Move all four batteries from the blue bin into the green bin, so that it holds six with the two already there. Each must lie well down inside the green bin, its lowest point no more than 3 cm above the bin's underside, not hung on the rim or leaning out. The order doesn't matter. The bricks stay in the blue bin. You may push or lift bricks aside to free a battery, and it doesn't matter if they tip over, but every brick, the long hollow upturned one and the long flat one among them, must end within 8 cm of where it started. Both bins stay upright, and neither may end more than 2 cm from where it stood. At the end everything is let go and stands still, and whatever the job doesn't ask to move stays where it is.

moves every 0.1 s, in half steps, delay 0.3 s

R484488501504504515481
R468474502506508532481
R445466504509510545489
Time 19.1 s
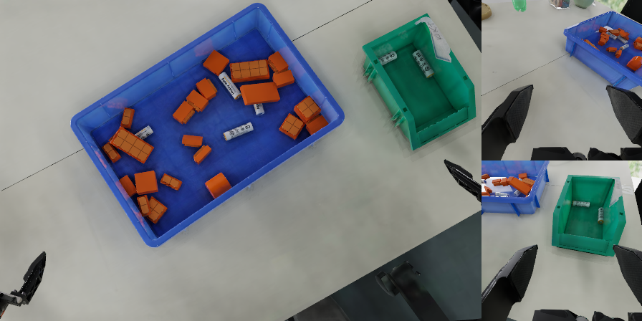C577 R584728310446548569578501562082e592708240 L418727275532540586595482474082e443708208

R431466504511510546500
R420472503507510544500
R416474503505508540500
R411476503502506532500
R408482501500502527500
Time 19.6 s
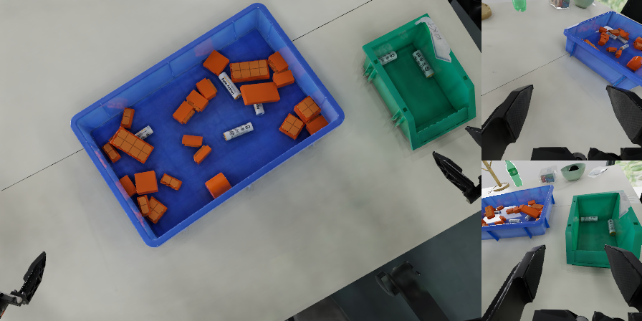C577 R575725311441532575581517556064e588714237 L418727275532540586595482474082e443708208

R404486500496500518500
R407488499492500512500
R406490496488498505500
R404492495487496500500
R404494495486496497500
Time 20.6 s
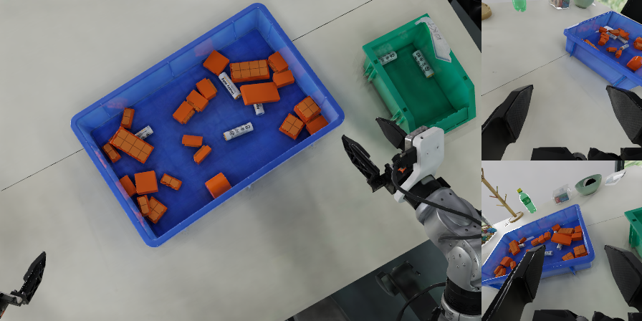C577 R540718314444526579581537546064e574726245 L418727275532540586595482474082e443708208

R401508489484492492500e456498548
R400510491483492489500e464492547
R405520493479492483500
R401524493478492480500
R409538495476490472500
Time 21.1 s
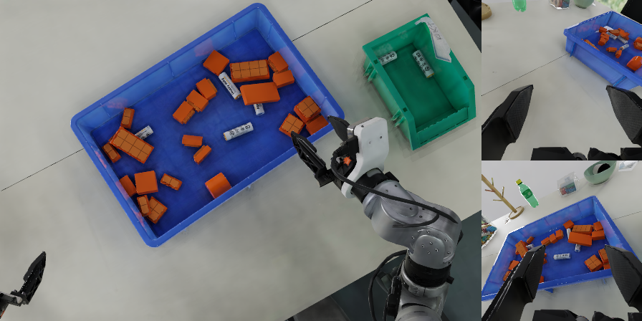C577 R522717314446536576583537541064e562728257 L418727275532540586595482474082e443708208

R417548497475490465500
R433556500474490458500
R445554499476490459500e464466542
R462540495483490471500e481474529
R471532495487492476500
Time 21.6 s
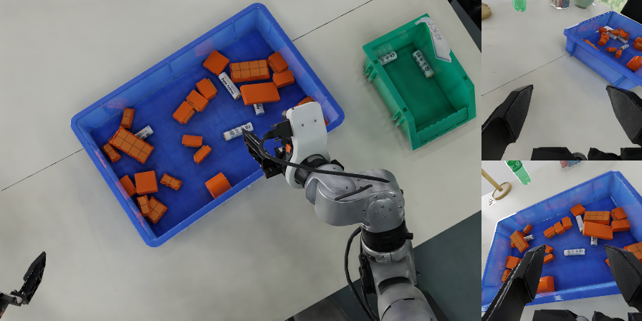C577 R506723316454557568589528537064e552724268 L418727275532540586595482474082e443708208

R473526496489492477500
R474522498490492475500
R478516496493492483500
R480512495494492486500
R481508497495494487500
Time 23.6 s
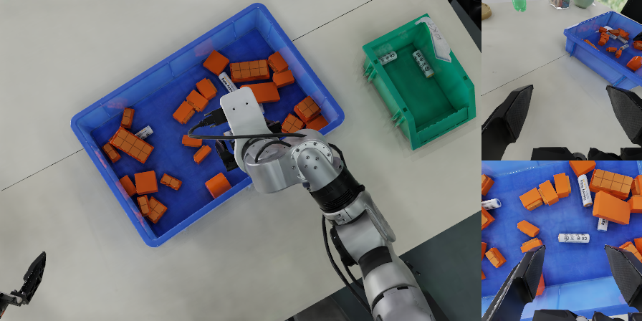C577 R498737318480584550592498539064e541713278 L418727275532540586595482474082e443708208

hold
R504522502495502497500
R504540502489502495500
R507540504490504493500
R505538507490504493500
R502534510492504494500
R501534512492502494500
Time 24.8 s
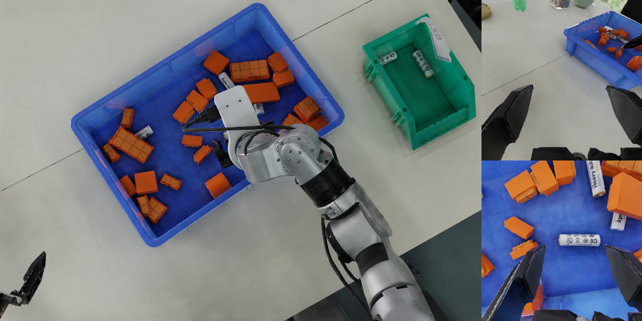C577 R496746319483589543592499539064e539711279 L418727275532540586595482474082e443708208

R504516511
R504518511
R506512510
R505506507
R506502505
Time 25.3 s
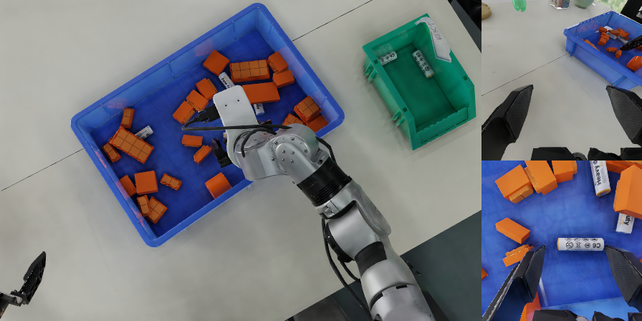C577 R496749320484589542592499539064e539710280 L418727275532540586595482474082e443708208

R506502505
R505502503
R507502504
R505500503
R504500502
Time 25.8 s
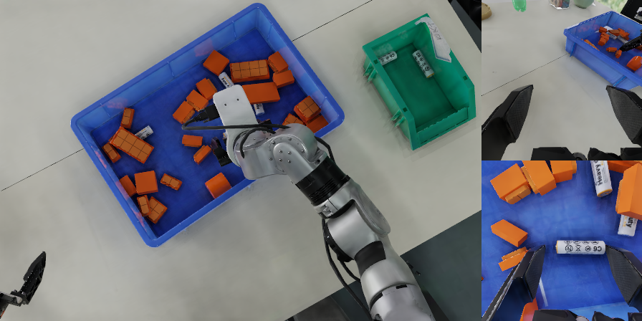C577 R496750321484589542592499538064e539710280 L418727275532540586595482474082e443708208

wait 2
R500500500500500500460
R500500500500500500460
R500500500500500500460
R500500500500500500460
R500500500500500500460
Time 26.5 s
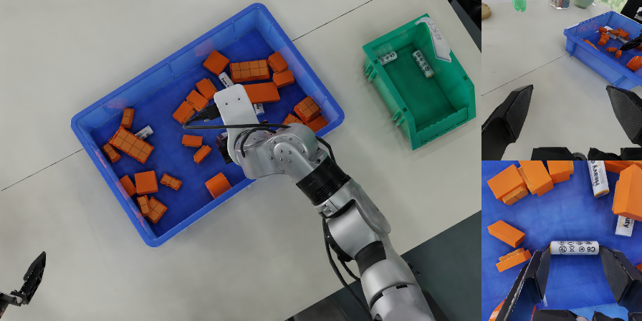C577 R496750321484589542592498538050e539710280 L418727275532540586595482474082e443708208

R500500500500500500460
R502480496
R503460495
R498438490
R495428487
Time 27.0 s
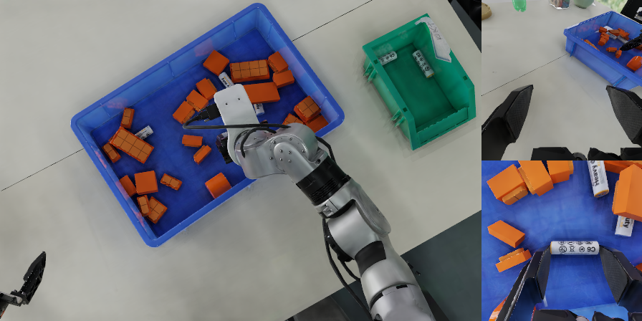C577 R496750321485589543593497538049e539710280 L418727275532540586595482474082e443708208

R495450488
R491474491497498505490
R491492496
R491494496
R494498495
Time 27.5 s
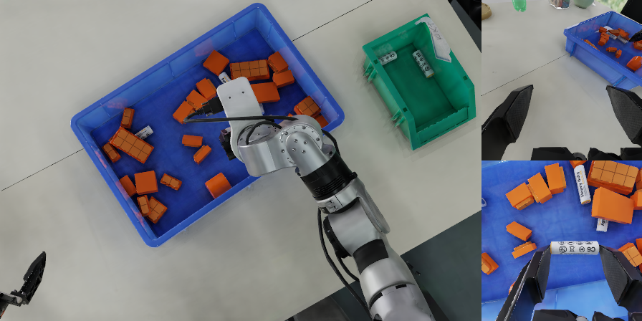C577 R498740321486589543593496537049e538708281 L418727275532540586595482474082e443708208

R493498496
R493498496
R496498498
hold
hold
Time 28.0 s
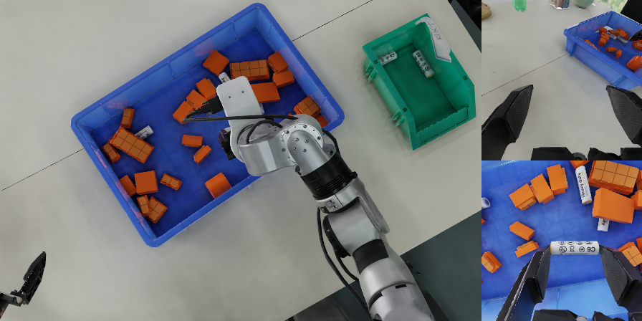C577 R497739320485589543593498537049e538708281 L418727275532540586595482474082e443708208

hold
hold
R515482514504506502490
R529466528507514504490
R545460540508520506490
R551466545507522508490
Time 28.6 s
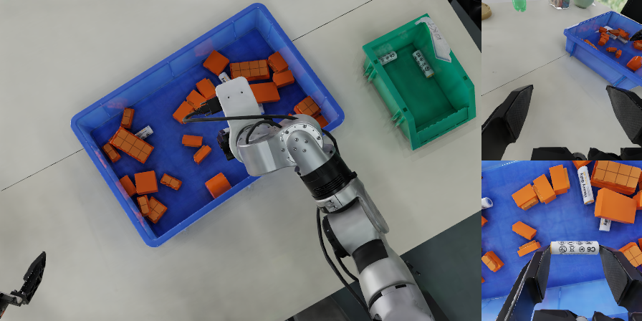C577 R497739320485589542593498537049e538708281 L418727275532540586595482474082e443708208

R559472547507524508490
R559478547506524510490
R563482544506526510490
R568486543505528509490
R574490541505528509490
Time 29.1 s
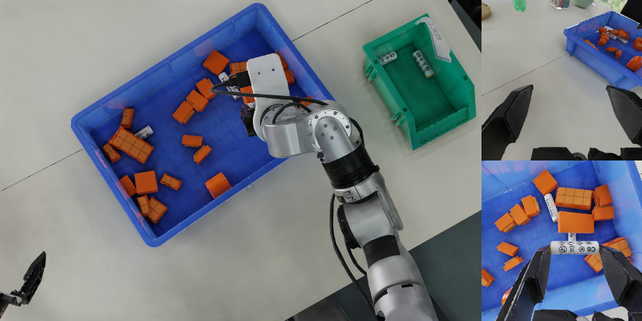C577 R507732329488586549597500523049e543706283 L418727275532540586595482474082e443708208

R574490539505528509490
R578492536503530508490
R577492534503530508490
R581492531502530510490
R582492529504530511490
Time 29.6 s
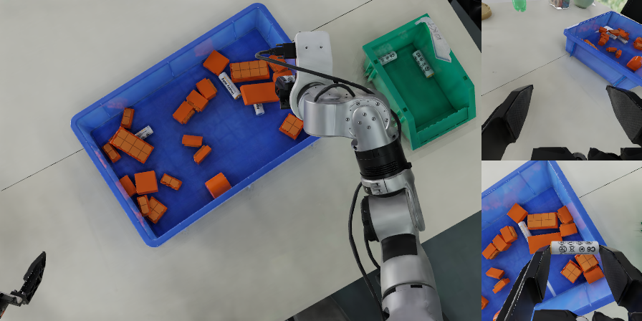C577 R520729338491583555600507505049e551704284 L418727275532540586595482474082e443708208

R583492526504530511490
R582494523503530508490
R586496520503530508490
R587500518502532510490
R589508515502532510490
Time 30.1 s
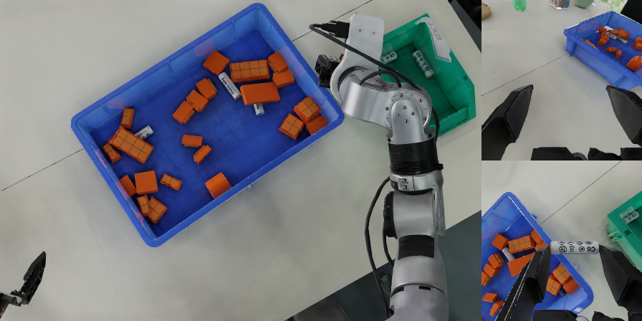C577 R536726344496581558598515485049e558703283 L418727275532540586595482474082e443708208

R588512512502532510490
R588522508502534510490
R586528507502534510490
R578538505502534510490
R574544503502534510490
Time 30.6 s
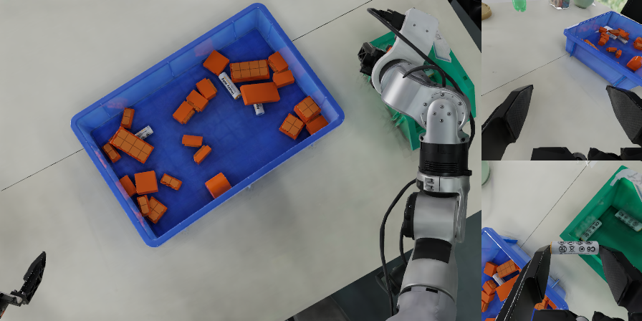C577 R552727348502581559591523466049e564702282 L418727275532540586595482474082e443708208

R553532502502524505490
R540534500500522504490
R533538501500522504490
R535544497497522505490
R532532498499518502490
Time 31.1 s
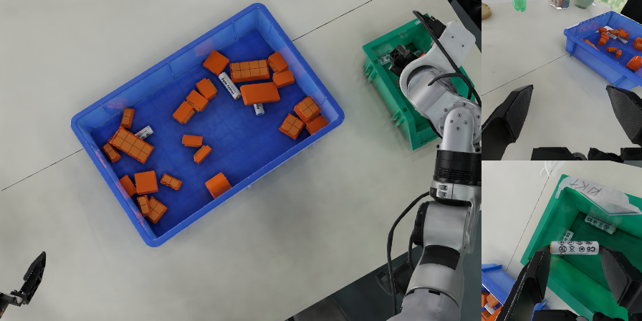C577 R564734349507580559580531448049e567705279 L418727275532540586595482474082e443708208

R526528497498512499490
R521528497499508497490
R521526497
R520524496
R519524494
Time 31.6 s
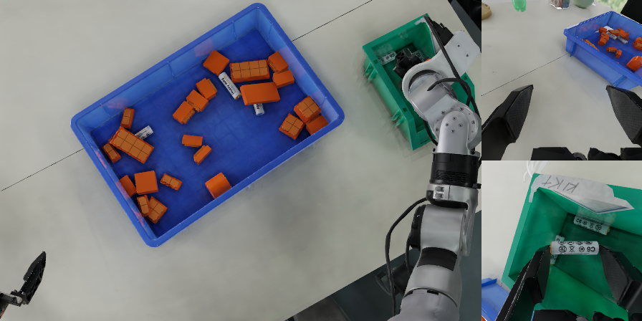C577 R567740349510581558572534440049e567707278 L418727275532540586595482474082e443708208

R518524495
R518524495
R518518495
R513510495499502497514
R513506497499502497509
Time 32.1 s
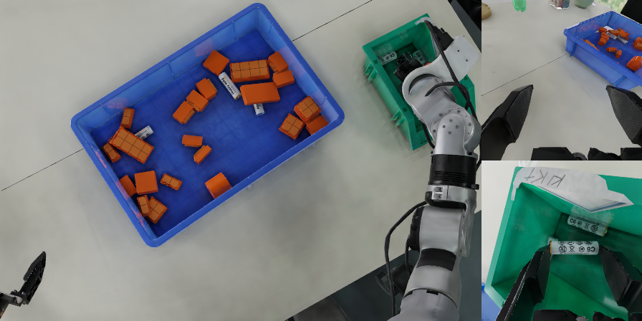C577 R568744349510581558571535439049e567707278 L418727275532540586595482474082e443708208

R513504497500502496507
R513504497
R513502497
R511502496
R508502497
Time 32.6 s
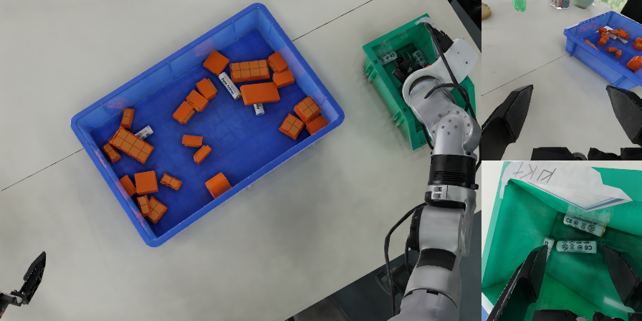C577 R568746349510581558571535439058e567707278 L418727275532540586595482474082e443708208

R505500498
hold
hold
R497470501
R496442500
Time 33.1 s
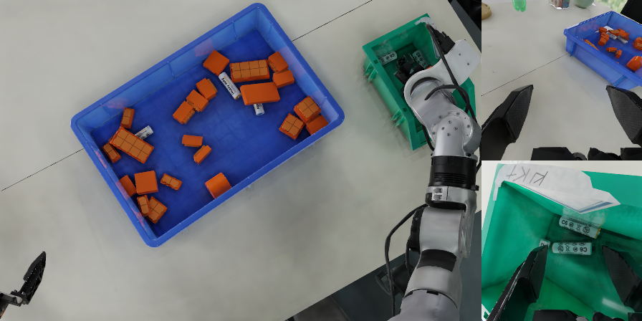C577 R570746349512581557571533438058e567707278 L418727275532540586595482474082e443708208

R480420504508486502500
R466416506515472501500
R450424507519462498500
R438432503517460497500
R426448501516462495468
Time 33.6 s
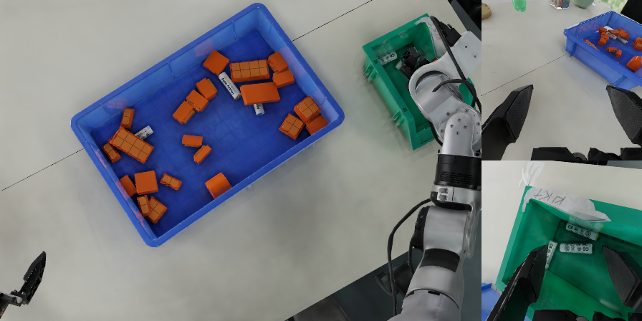C577 R569737349512580559574532441058e568706278 L418727275532540586595482474082e443708208

R417460497514462494468
R410476493511466492481
R408488488507466490500
R407498485505468489500
R410500483504470487500
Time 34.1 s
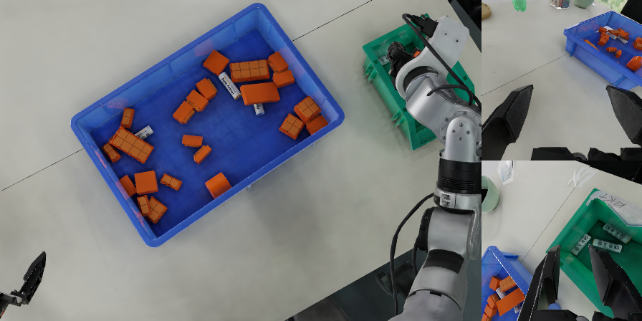C577 R557725349499572570588533467028e569706277 L418727275532540586595482474082e443708208

R410508478502472487500
R414510475503472486500
R417512470501472485500
R418512466499474484500
R422514464497476483500
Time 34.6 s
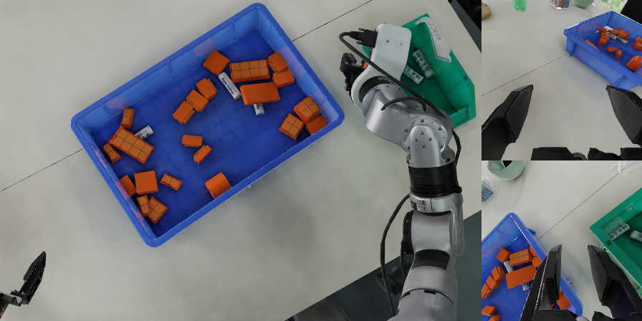C577 R539726345490570571596525489027e564709278 L418727275532540586595482474082e443708208

R422516459495476484500
R426518457493476483500
R425518454487478485500
R449512468491484491500
R454516471488486492500
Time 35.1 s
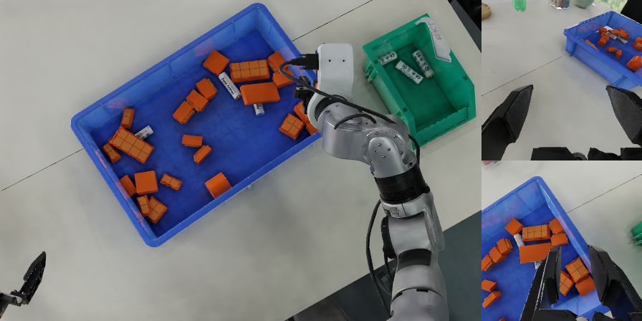C577 R523730337487572568599512506027e558712278 L418727275532540586595482474082e443708208

R462518472487490489500
R456520472487488491500
R465516476489490495500
R473518482489492495500e471502499
R476516486491494496500e471500499
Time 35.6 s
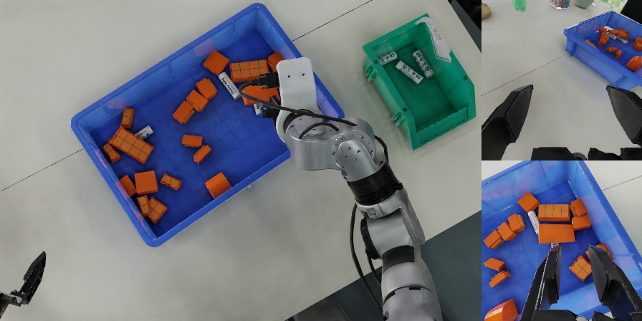C577 R513733330488578561599503516027e551712279 L418727275532540586595482474082e443708208

R479516492491494496500
R488512496493496496500
R483512494493496496500
R479514492493494496500
R479514492493494496500
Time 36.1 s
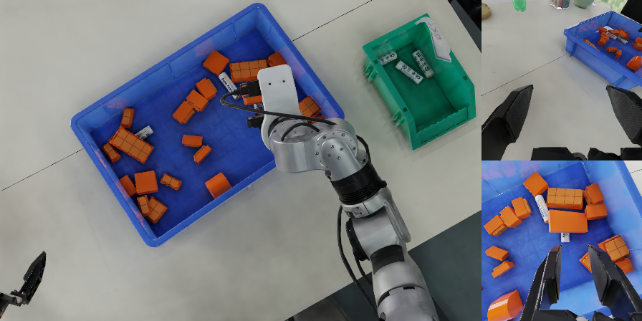C577 R509736328489582556598499520027e546712279 L418727275532540586595482474082e443708208

R485510495496496500500
R487504494
R488500496
R488500496
R488500496
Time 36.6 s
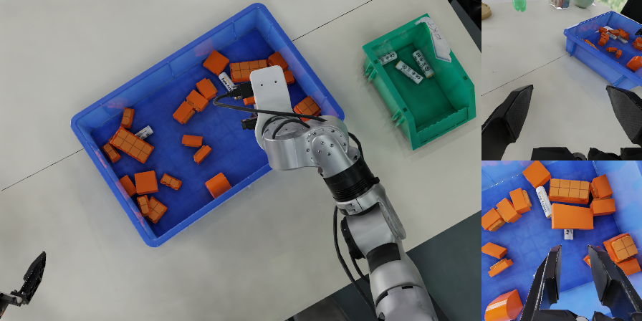C577 R507739327491585553597497522027e545711280 L418727275532540586595482474082e443708208

R489500495
R493498496
R496498500
R496498500
hold
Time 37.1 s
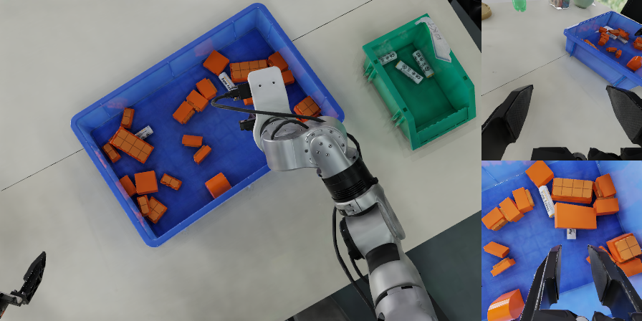C577 R506739327490585552597498523027e544711280 L418727275532540586595482474082e443708208

hold
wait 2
R501514503495500497500
R499528506488502496500
R501538512485502495500
R505542513487504496500
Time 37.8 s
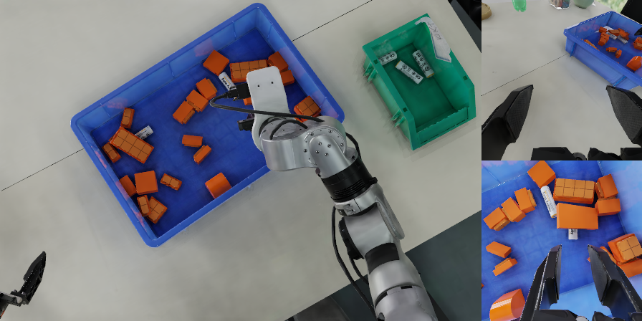C577 R506739326489585552597499523027e544711280 L418727275532540586595482474082e443708208

R507530508491502496500
R506526510
R503520513
R503518513
R505516512
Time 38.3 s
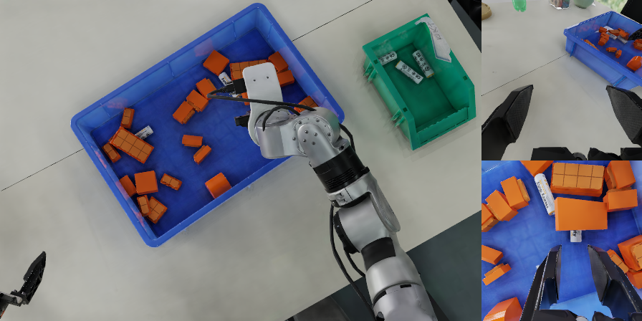C577 R505745328491589544597499523027e542707282 L418727275532540586595482474082e443708208

R504514511
R501514512
R503512513
R500512513
R500508509
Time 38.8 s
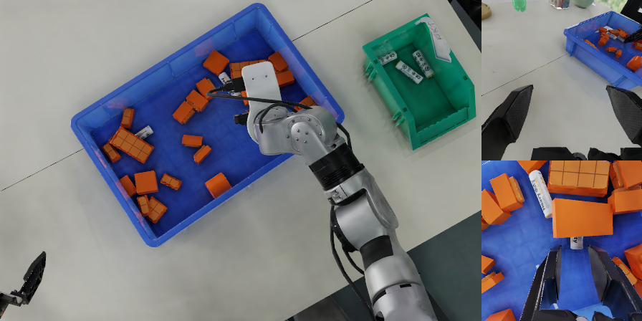C577 R505749330491590544597499522027e541706282 L418727275532540586595482474082e443708208

R502506505
R504502502
hold
hold
R502500501503500499473
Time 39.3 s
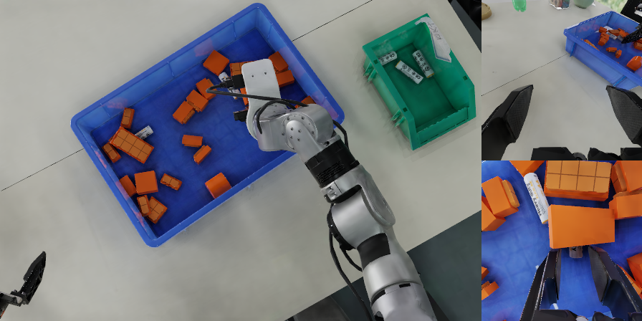C577 R505751332492590544598499522027e539704283 L418727275532540586595482474082e443708208

R502500501503500499473
R501500503500500500487
R502500501500500500487
R504500502500502500487
R504492493
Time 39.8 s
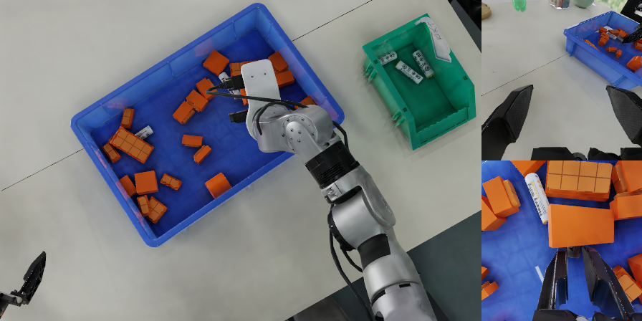C577 R505751332491589544597498522014e539705283 L418727275532540586595482474082e443708208

R504486482
R502474470
R500464464
R498452468511498510490
R495444473520496514490
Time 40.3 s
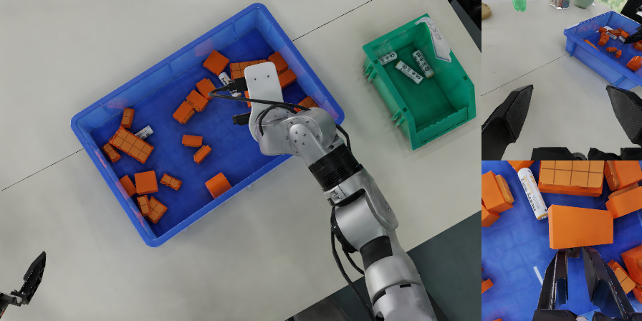C577 R506750330494589545598496521014e541707282 L418727275532540586595482474082e443708208

R492436485530496517490
R489430495533496519490
R490454497522498513490
R492476498509500509490
R496492498
